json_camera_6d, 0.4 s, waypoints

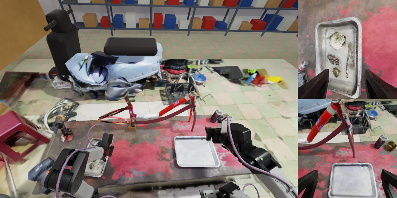R 354 157 678, -1 -25 97, 100 -1 1, 90. L -309 351 896, -31 28 91, 92 33 21, 51. Camera 1101, 3 -66 -75
{"right": {"position": [0.354, 0.157, 0.678], "rotation": [-0.005, -0.968, -0.249, 1.000, -0.007, 0.005], "gripper": 0.090}, "left": {"position": [-0.309, 0.351, 0.896], "rotation": [0.239, -0.902, 0.358, 0.921, 0.327, 0.209], "gripper": 0.051}}

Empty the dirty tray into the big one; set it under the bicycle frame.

{"right": {"position": [0.354, 0.157, 0.678], "rotation": [-0.005, -0.968, -0.249, 1.000, -0.007, 0.005], "gripper": 0.090}, "left": {"position": [-0.300, 0.426, 0.959], "rotation": [0.319, -0.890, 0.327, 0.855, 0.419, 0.305], "gripper": 0.050}}
